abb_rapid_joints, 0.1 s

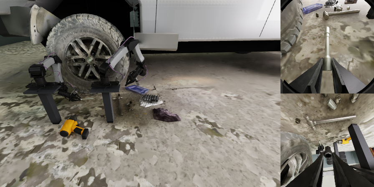R joints -42 150 91 -69 -22 33, 256 -375 233, -17 66 -73, -98 -16 8, 21. L joints 9 179 68 21 59 94, 269 125 55, 13 -84 -52, -99 -11 -5, 22. Camera -878 -454 789, 86 -4 -51, -4 -100 0
T_ROB_R: MoveAbsJ [-41.6,150.5,91.5,-68.7,-22.4,32.9], vmax, fine, tool0;
T_ROB_R: g_MoveTo 20.5;
T_ROB_L: MoveAbsJ [8.7,179.4,67.9,21.5,58.5,93.6], vmax, fine, tool0;
T_ROB_L: g_MoveTo 21.5;

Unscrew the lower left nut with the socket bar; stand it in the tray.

T_ROB_R: MoveAbsJ [-44.7,151.3,93.9,-65.3,-16.1,29.2], vmax, fine, tool0;
T_ROB_R: g_MoveTo 0.0;
T_ROB_L: MoveAbsJ [9.0,181.8,69.9,18.3,58.7,94.1], vmax, fine, tool0;
T_ROB_L: g_MoveTo 0.0;
